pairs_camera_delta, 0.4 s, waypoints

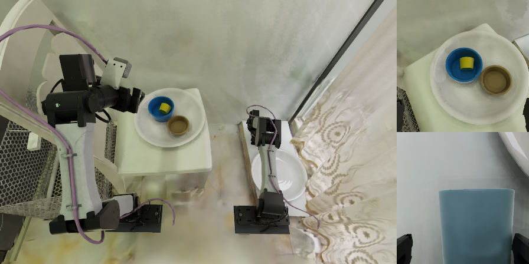R 395 47 1330, 51 40 76, -38 90 -21, 75. L -212 -122 648, 26 -30 92, 93 32 -16, 90. Camera 1257, 2 -49 -87

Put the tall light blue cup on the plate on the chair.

R: position x=+0 y=+14 z=+6 rotation rx=-1.2 ry=-0.4 rz=+0.2 grip=-34 | L: position x=+0 y=+0 z=+0
